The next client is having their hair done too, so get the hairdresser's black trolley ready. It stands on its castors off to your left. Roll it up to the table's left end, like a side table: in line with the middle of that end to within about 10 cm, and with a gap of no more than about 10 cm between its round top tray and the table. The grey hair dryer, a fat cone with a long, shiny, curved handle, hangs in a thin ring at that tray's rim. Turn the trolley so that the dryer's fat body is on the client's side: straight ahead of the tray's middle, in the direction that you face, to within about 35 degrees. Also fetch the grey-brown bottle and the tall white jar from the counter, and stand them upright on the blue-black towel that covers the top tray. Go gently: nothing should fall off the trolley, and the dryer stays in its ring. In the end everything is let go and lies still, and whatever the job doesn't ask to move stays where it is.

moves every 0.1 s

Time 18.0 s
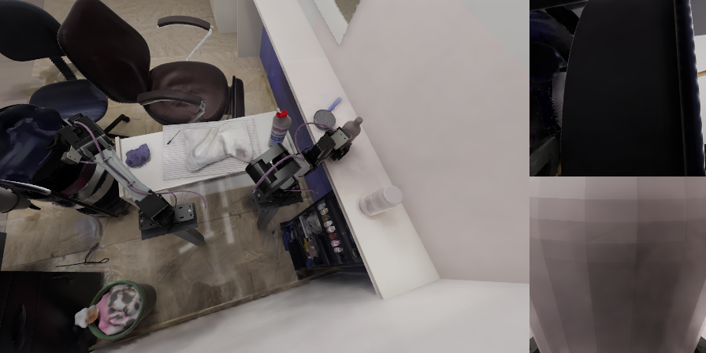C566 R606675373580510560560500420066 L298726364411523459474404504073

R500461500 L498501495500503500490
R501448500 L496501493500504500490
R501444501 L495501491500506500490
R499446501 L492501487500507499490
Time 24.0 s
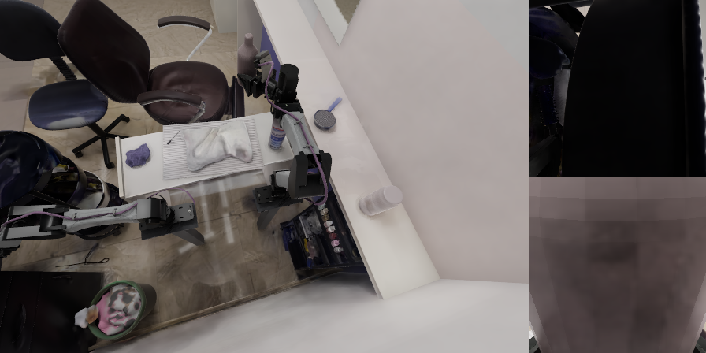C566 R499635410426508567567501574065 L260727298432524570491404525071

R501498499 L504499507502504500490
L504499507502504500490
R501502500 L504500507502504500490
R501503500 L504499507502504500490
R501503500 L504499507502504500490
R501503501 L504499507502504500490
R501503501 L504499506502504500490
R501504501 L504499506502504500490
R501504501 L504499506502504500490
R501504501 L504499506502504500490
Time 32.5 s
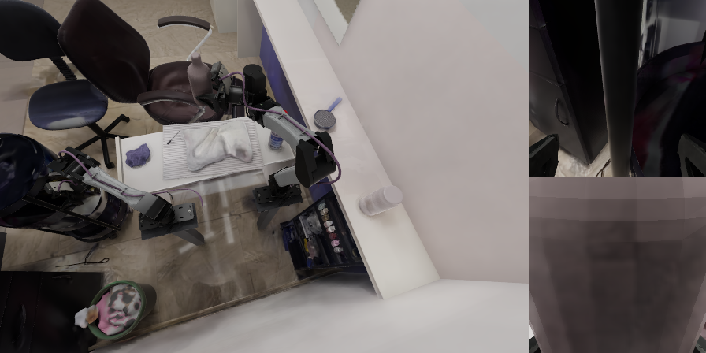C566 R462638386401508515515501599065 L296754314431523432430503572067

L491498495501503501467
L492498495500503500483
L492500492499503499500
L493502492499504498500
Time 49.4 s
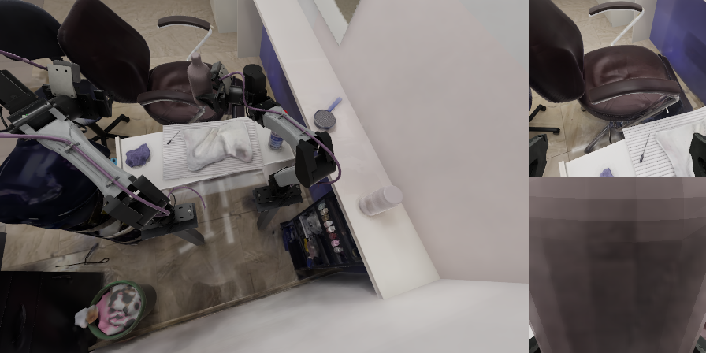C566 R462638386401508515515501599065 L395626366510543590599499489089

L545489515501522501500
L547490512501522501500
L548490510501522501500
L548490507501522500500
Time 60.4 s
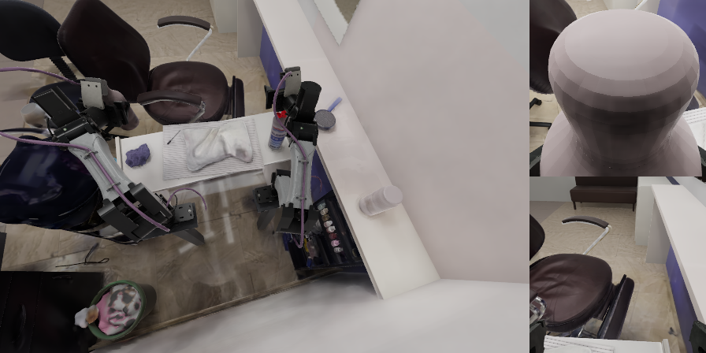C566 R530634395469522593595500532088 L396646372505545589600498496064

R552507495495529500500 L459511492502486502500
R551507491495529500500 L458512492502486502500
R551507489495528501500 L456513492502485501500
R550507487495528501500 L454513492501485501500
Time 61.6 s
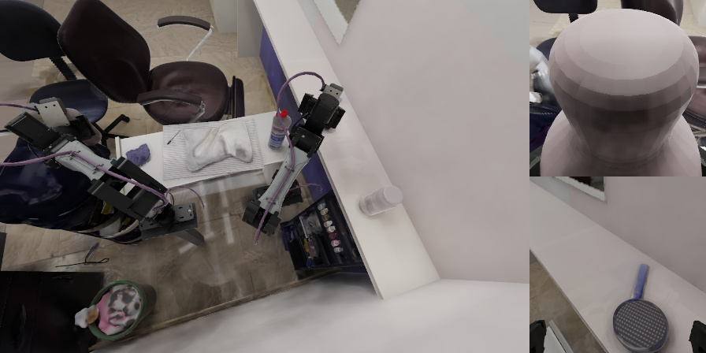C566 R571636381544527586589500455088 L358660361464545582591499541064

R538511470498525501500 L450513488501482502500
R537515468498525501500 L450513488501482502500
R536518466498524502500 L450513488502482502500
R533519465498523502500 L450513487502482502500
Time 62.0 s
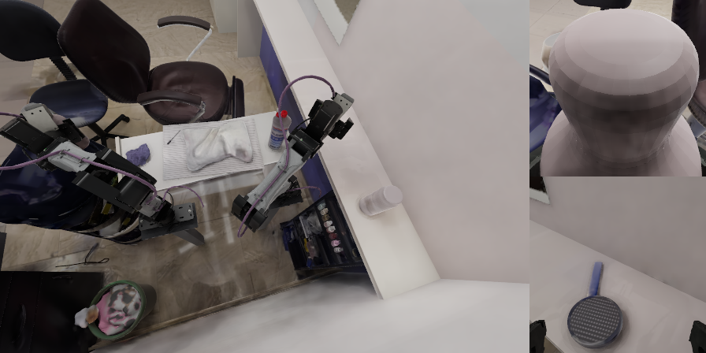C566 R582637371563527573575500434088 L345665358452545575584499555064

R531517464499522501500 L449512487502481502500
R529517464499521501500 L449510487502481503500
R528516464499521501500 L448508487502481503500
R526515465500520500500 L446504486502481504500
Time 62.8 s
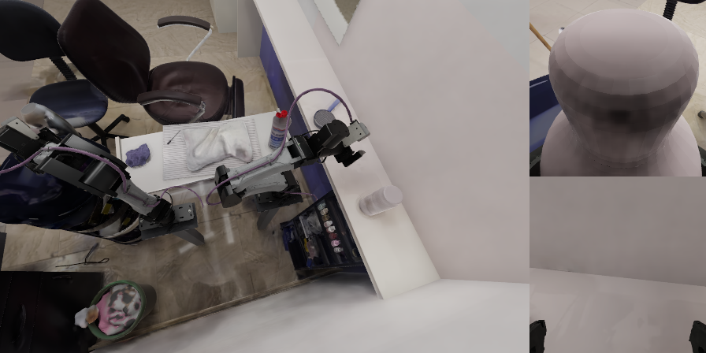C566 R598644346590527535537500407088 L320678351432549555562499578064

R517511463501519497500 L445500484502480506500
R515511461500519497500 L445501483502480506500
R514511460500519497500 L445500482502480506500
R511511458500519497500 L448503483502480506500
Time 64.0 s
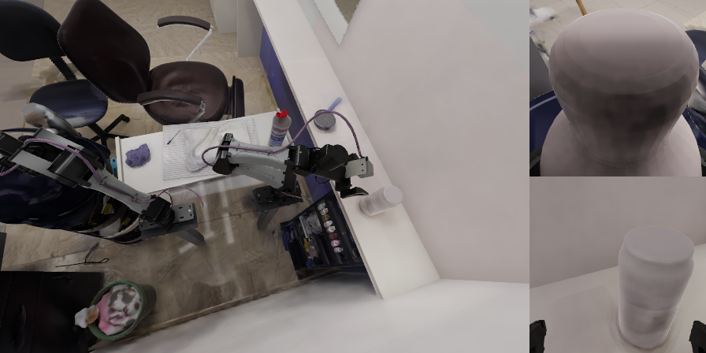C566 R604652314597522486485500401088 L297691345418547534538500592064

R504507485500506499500 L490508494501496504500
R505508488500505500500 L492509493501496503500
R504508487500505500500 L493510493501496502500
R504508488500505500500 L494512493501496502500
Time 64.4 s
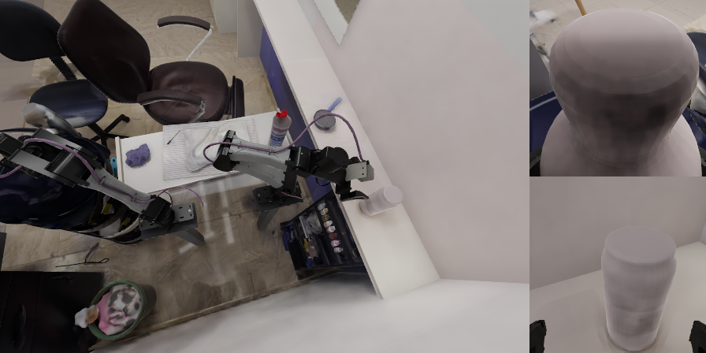C566 R605653311596521481481500402088 L296693345418545534538500592064

R504509487500506500500 L494514493501496502500
R504509488500505500500 L495515493500496502500
R504509488500505501500 L494513493500496502500
R503507490500505501500 L494509493501496502500
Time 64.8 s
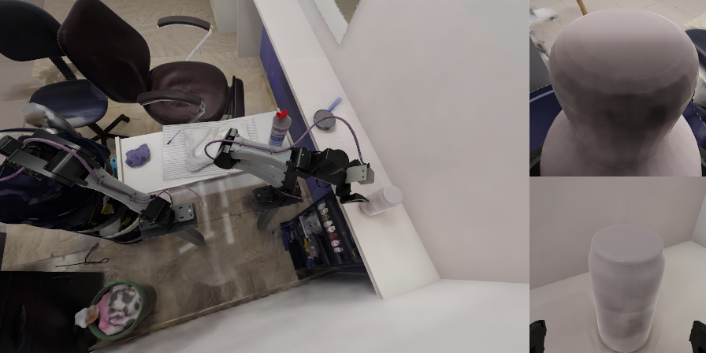C566 R605654309595520478478500403088 L297696345418546534538500592064

R503506493500503500500 L494505493501496502500
R502506495 L494504493501496502500
R502506495 L494504493501496502500
R502507495 L494504493500496502500
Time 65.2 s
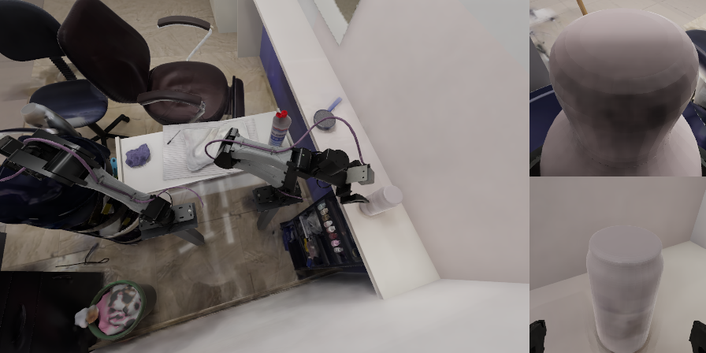C566 R605654308595520478477500403088 L296696345418545534538500593064

R502506495 L494504493500496502500
R501506495 L496504494500496501500
R501503496 L497503495
R501501498 L499501498
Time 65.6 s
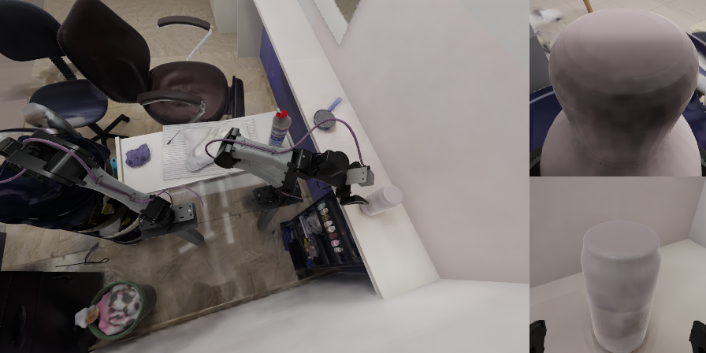C566 R606655308595520476476500403088 L295697343416545531535500594064

R500501499
hold
hold
hold
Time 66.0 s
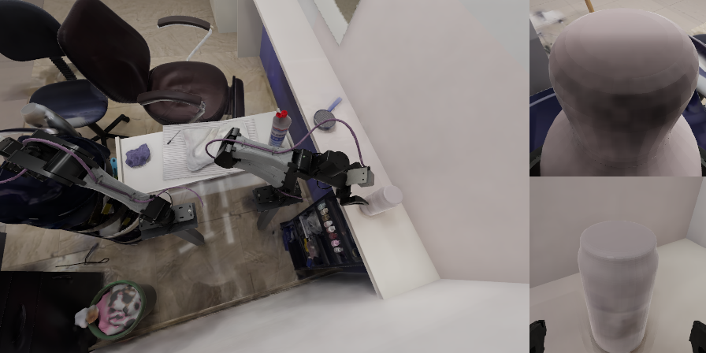C566 R606655307595520476475500403088 L295697343416544531534500594064

hold
hold
L500501501500501500526
L500501501500501500526
L501503500500501499516
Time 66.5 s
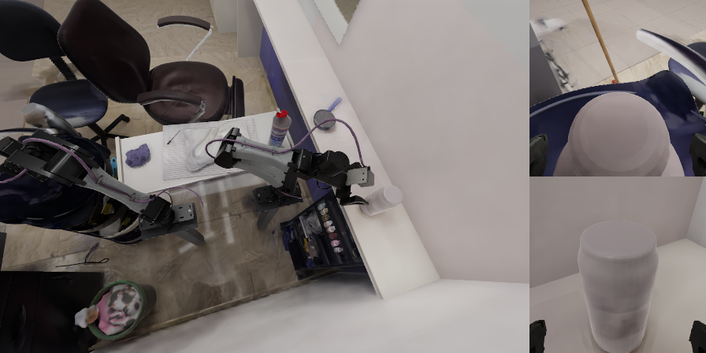C566 R606655307595520476475500403088 L294694343414540531534500594089

L504509499499501496500
L505511499498500495500
L505511499498500495500
R505509499499500499500 L512507496498500496500
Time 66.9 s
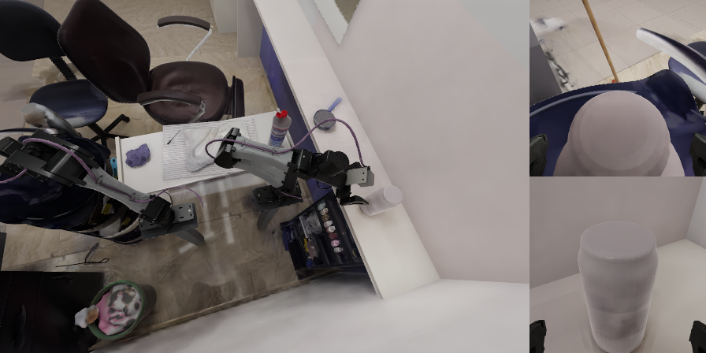C566 R606655307595520476475500403088 L294695343414541531534500594089

R510517497499500497500 L518501494499500497500
R514523496498500494500 L526494491
R517520495497500491500 L528482490
R519513495497500489500 L527472490
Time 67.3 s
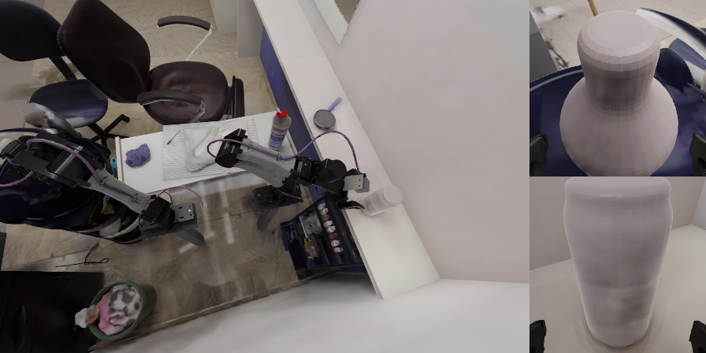C566 R609668306595521476475500403088 L302696340416545530534500594089

R520507494496500487500 L526471491
R521499494496500486500 L526468491
R521493494496500486500 L527466491
R515482496496500487500 L519475493
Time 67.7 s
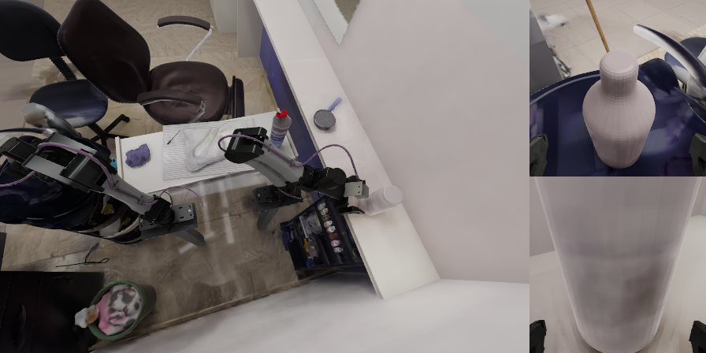C566 R615677305595519475475500403088 L309685338414542531534500594089

R514478496496500487500 L517473494
R513481497497500489500 L516476494499500497500
R512487497498500492500 L517478494498500496500
R512495497498500495500 L515473495
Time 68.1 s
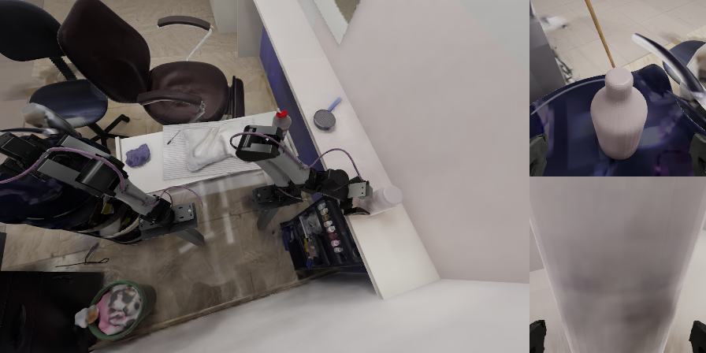C566 R619675304596513475475500403088 L314677336415543531534500594089

R510492496498500495500 L511475496
R510490497498500494500 L509477497
R509490497498500495500 L507479498
R509490499499500496500 L506480498
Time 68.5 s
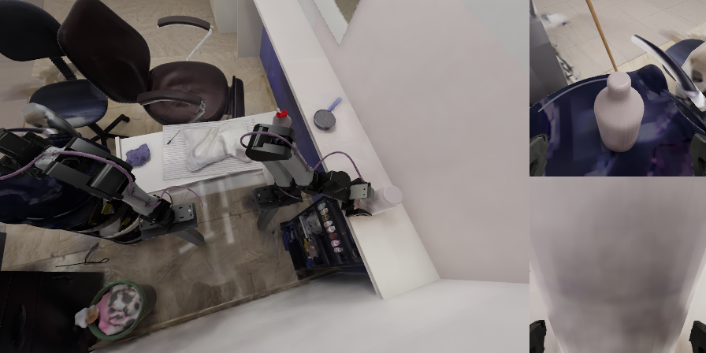C566 R621677303596512475475500403088 L316672335416544530534500594089

R506489498499500496500 L504483499
R508488498499500496500 L503483499
R510490497499500496500 L503483499
R512491497499500496500 L503480499
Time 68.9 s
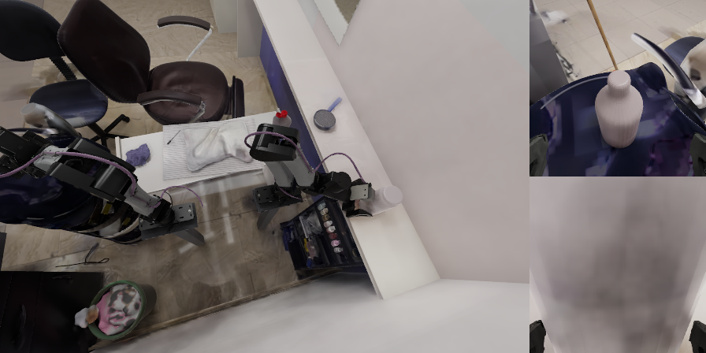C566 R622678303596512475475500403088 L318671335416546530534500594089

R512490496499500496500 L503478499
R512486497498500495500 L502478499501500503500
R510484498498500495500 L501482500
R508485498498500495500 L501485500
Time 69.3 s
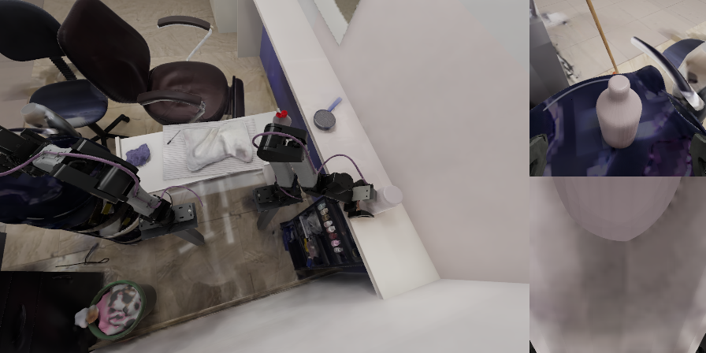C566 R624678302596512475475500403088 L318668335416545530534500594089

R506487498499500496500 L500487500
R505489498499500497500 L500487500
R505490499499500497500 L500486500
R505490499499500497500 L500486500
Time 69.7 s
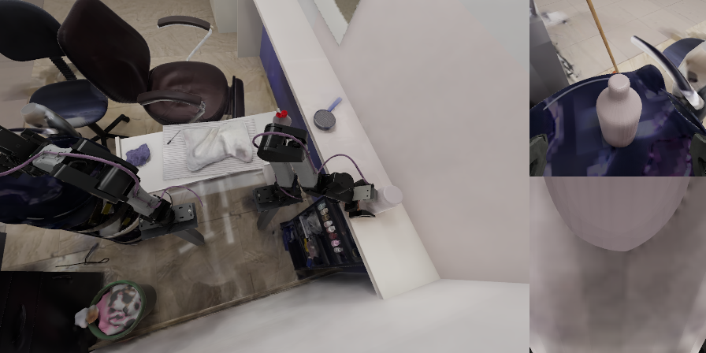C566 R624676302596510475475500403088 L318668335416545530534500594089

R505491499 L499487500
R503495499 L499491500
R501498499 L500498500
L500502500
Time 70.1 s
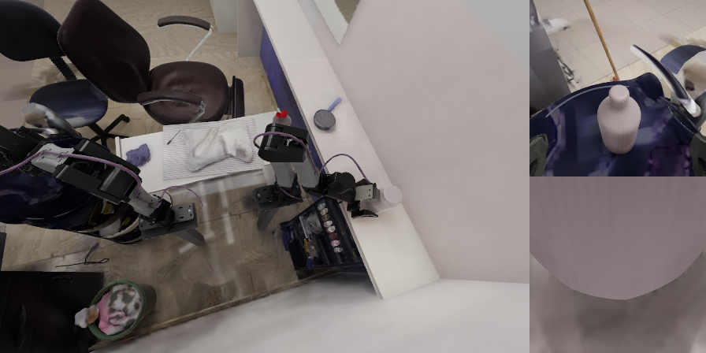C566 R625674302596508475475500403088 L318665335415543531534500594089

L500502500
hold
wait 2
R500501500500500500476
R500501500500500500476
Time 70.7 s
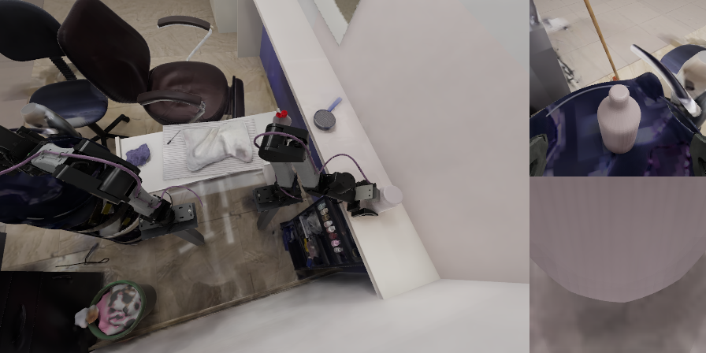C566 R626674302596508475475500403076 L318665335415543531534500594089

R500501500500500500486
R499501501500500500491
R499501501500500500491
R499501500500500500491
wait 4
R499488500 L509497505500505500500
R499475500 L518492509500509500500
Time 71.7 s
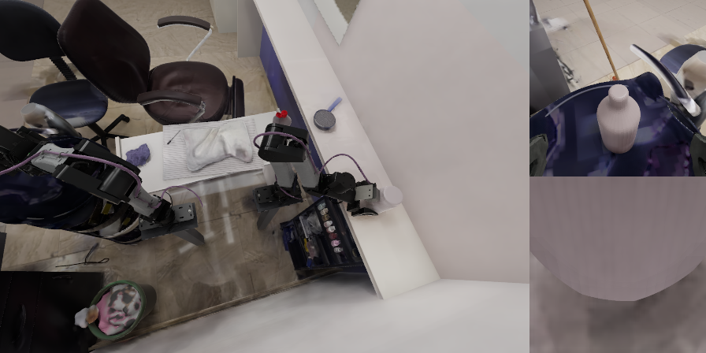C566 R625674302596508475475500403074 L319665335416543532535500594089

R500460500 L526488512500513500500
R503450500 L531486514500515500500
R503451500 L532491516499516499500
R501474500501500505490 L525501513498513497500
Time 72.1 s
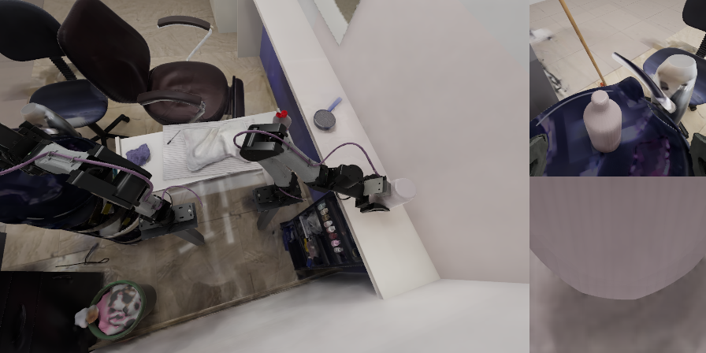C566 R626657301597503475475500403074 L325657337418540541545500589089

R500478502501499506490 L525504513498513496500
R500474504501498506490 L527503514498514497500
R500459506501497503490 L531498516499516498500
R500461507 L526497513499513499500
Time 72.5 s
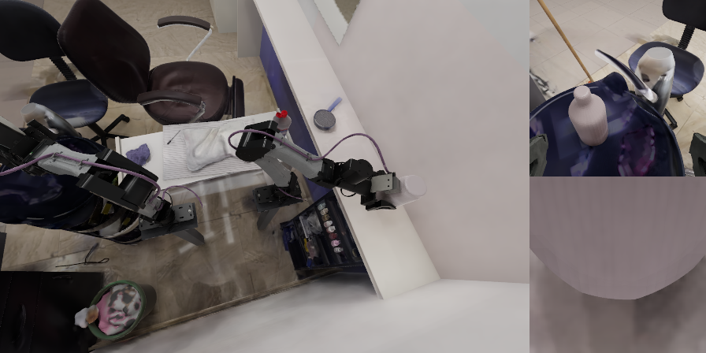C566 R626649301596508475475500403074 L331655340423541549554500584089

R499464516500494500490 L529496516499515498500
R500470525500491502490 L533497519499517497500
R500472525500491501490 L532497518499516497500
R499470531500488499490 L536490520500519499500
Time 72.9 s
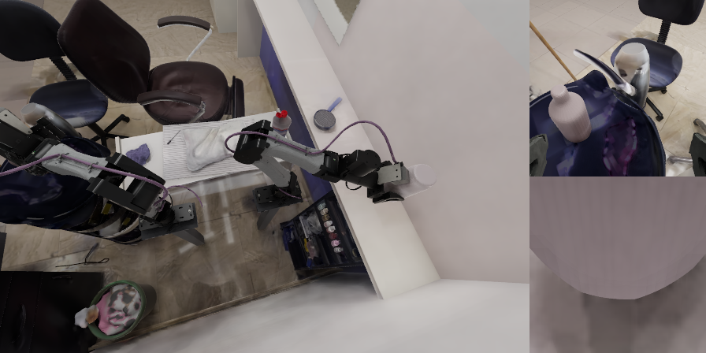C566 R627642307598509481481500402074 L338654343430543558564500577089

R498474536500485499490 L539485522500521499500
R499480545500481499490 L544481525500523500500
R499481550500480498490 L547478526500525500500
R498484552500479498490 L548478525500525500500
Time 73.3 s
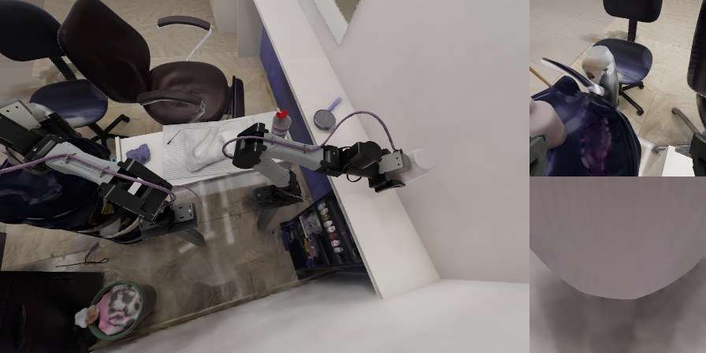C566 R627640319599511497497500400074 L348648348442543570577500564089

R498484552500479497490 L549480524500525499500
R496481550500479496490 L549481524500525499500
R495481550500479496490 L550482523500525499500
R494481550500479496490 L550481522500525499500
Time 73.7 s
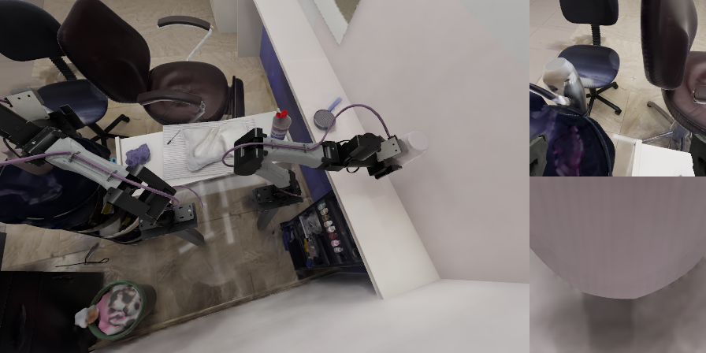C566 R627640334598511517517501401074 L360641355458542580589500546089

R493482550500479496490 L551481522500525499500
R490483549500479496490 L551481521500525499500
R488482549500479496490 L551482520500525499500
R485480548500479495490 L552483518500525498500
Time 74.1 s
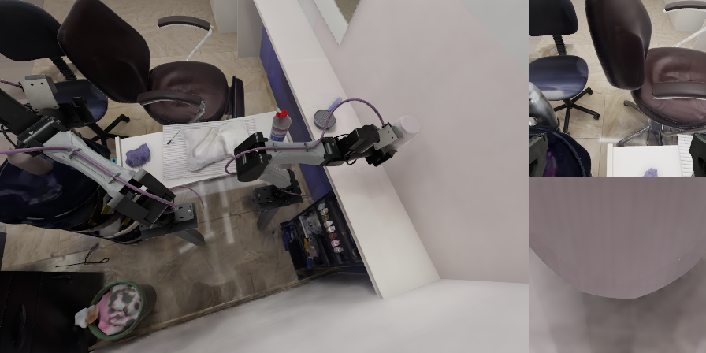C566 R625640349592512536536502407074 L373635361476542588597501526089

R484480548500479495490 L552484517500525498500
R481481547500479495490 L552486515499525497500
R480481547501479495490 L552489514499525497500
R478480546501479495490 L552490513499525497500
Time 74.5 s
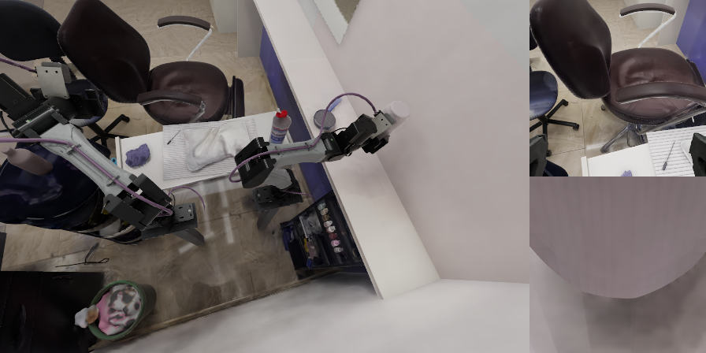C566 R620640363583513554554502416074 L386628366496542591600502504089

R476480545501479495490 L553491511499526497500
R474479543502479494490 L553491509499526497500
R472479542502479494490 L554491508499525497500
R471479541502479494490 L555492505499525497500
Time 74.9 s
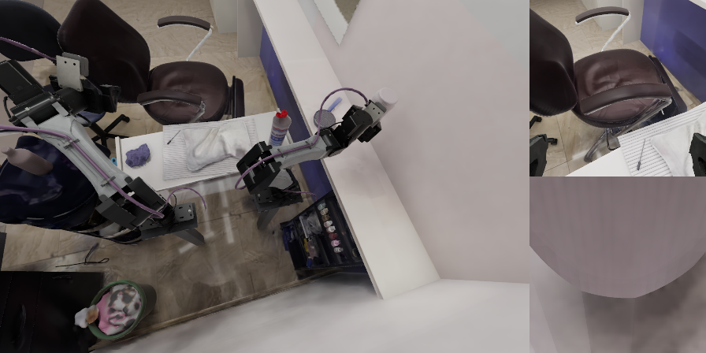C566 R613641376571513569570503428074 L400624369517542589598502481089

R470479540502479494490 L555492504499525497500
R468478539503479494490 L554493502499525497500
R466477537503479494490 L554494501499525496500
R464477536504479494490 L554495499499524496500
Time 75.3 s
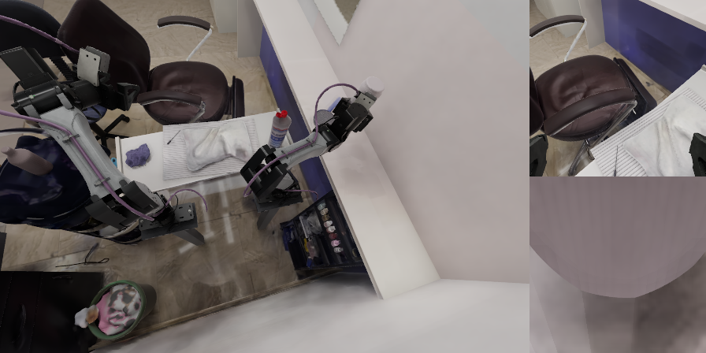C566 R604641388556514582582504443074 L415621371537543583591502459089

R462476534504479494490 L554495498499524496500
R461477533504479494490 L554494497499524497500
R460477531504479494490 L553494497499524497500
R459478529504479494490 L552494497498523497500
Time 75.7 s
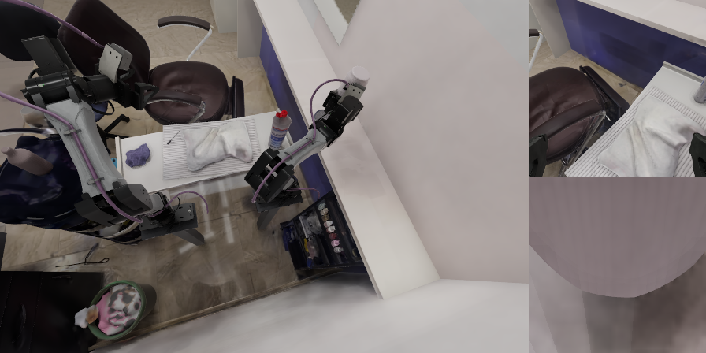C566 R593641398539513591592504461074 L431619372554543572579502439089

R458478528505480494490 L552494496498523497500
R456478526505480495490 L546495496498520497500
R455478524505480495490 L539496495498518496500
R455478522505480495490 L525498495498512496500
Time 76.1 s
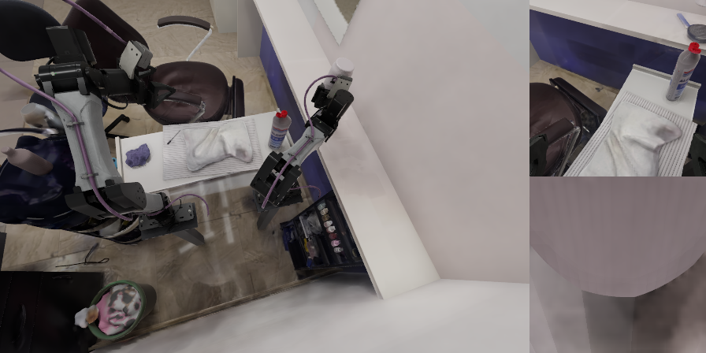C566 R580641406520513597598504479074 L443617372567543561567502426089

R455478520505480495490 L515499496498508497500
R454478518505479495490 L510500496498505497500
R453478516506479496490 L509499496499505497500
R451478514506479496490 L508500496499504497500
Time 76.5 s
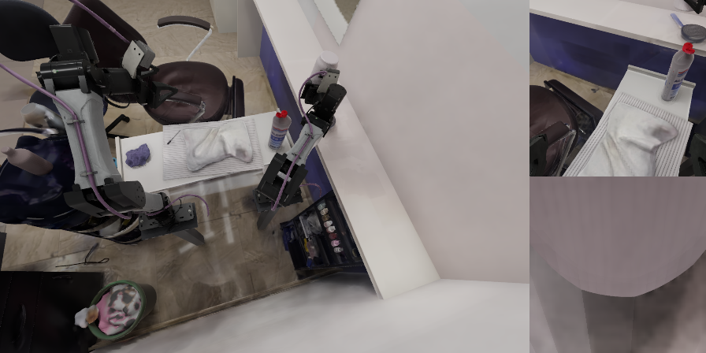C566 R567640412502513599600504498074 L444617372568543559565502424089

R450479513506479496490 L508500496499504497500
R450479510506479497490 L507500497499504497500
R451478508506480497490 L505501498499503498500
R450479506506480497490 L503501499
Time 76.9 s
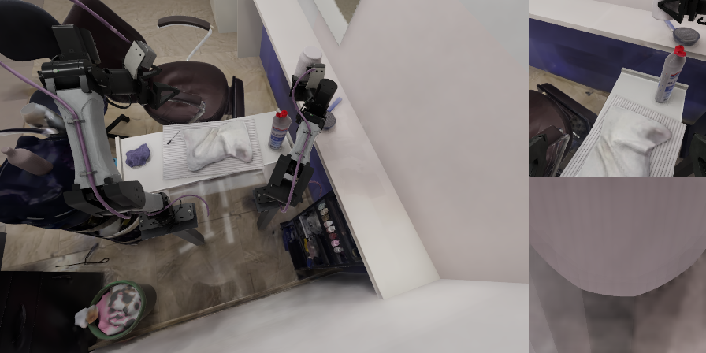C566 R552640416482512598598504517074 L446617371571542557563500422089

R449479504506480497490
R450480502506479497490
R450480500506480498490
R451480498506480498490
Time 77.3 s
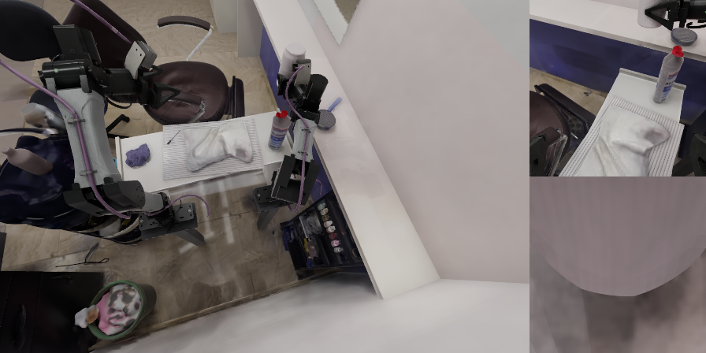C566 R537640417464512593593505536074 L447617371571542556562499422089

R449480496506480498490
R450480494506480498490
R451481492506480498490
R451482490506480499490
